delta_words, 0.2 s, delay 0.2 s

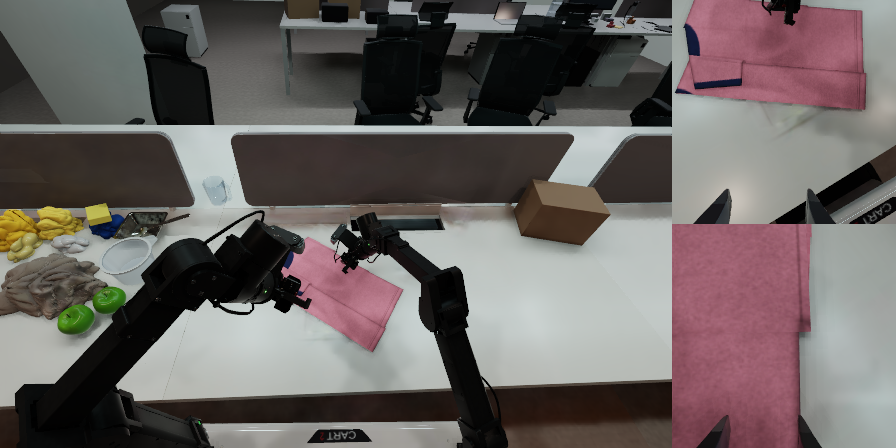R 57 815 640, -43 84 34, 54 -6 84, 33. L -89 503 323, 26 83 50, 89 0 -46, 37. Camera 856, 2 71 70, 100 -3 0

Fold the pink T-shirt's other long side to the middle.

R right 3 down 4 away 2 tipaway 1 tipright 1 open 1 L open 1
